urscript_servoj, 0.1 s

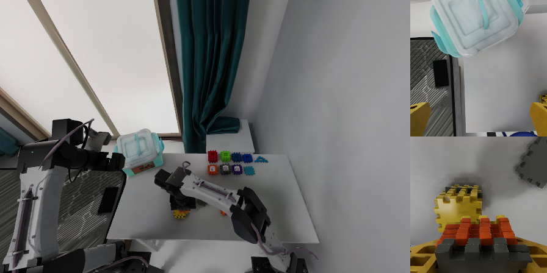R joints 62 128 115 -76 0 57, 201 78 92, -1 1 -100, 10 -99 -1, 44. L joints 12 76 98 -84 6 12, 274 352 320, 49 0 -87, -2 -100 -2, 94. Camera -56 -26 840, 67 3 -75, 4 -100 -1
servoj([1.0831, 2.2393, 2.0007, -1.3324, -0.0071, 0.9869]) # right
rq_move(136) # right
servoj([0.2038, 1.3260, 1.7182, -1.4595, 0.1015, 0.2099]) # left
rq_move(0) # left

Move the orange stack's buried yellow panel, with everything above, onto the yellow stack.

servoj([1.1015, 2.2986, 2.0956, -1.3589, -0.0037, 1.0306]) # right
rq_move(146) # right
